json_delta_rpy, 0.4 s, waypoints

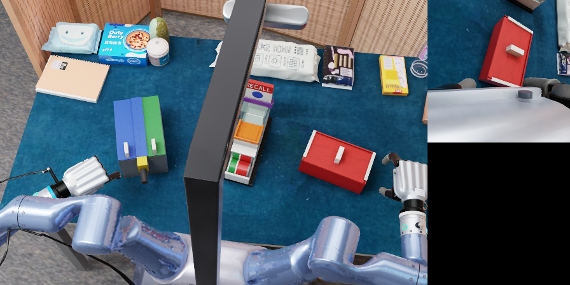R 307 -399 223, 40 48 -78, 89 1 46, 58, tips -23 68 136, -29 143 136, -29 83 76, -47 87 73, -63 88 64. L 212 330 154, 18 -29 -94, 51 -79 34, 57, tips 33 71 137, 38 147 134, 36 85 76, 53 87 71, 71 91 66. Camera -339 -48 1463, 48 7 -87, 15 -99 0

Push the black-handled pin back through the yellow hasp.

{"right": {"position": {"x": 0.0, "y": 0.7, "z": -0.4}, "rotation": {"roll": 0.1, "pitch": 0.0, "yaw": -0.1}, "grip": 0.64, "thumb": {"thumb_x": 0.0, "thumb_y": 1.2, "thumb_z": -0.2}, "index": {"index_x": 0.0, "index_y": -0.9, "index_z": -0.1}, "middle": {"middle_x": 0.0, "middle_y": 0.0, "middle_z": -0.1}, "ring": {"ring_x": 0.1, "ring_y": 0.0, "ring_z": -0.2}, "little": {"little_x": 0.0, "little_y": 0.0, "little_z": -0.1}}, "left": {"position": {"x": -1.4, "y": 4.2, "z": 6.4}, "rotation": {"roll": -0.1, "pitch": -0.2, "yaw": -0.3}, "grip": 0.64, "thumb": {"thumb_x": 0.0, "thumb_y": 1.1, "thumb_z": -0.2}, "index": {"index_x": 0.0, "index_y": -1.1, "index_z": -0.1}}}
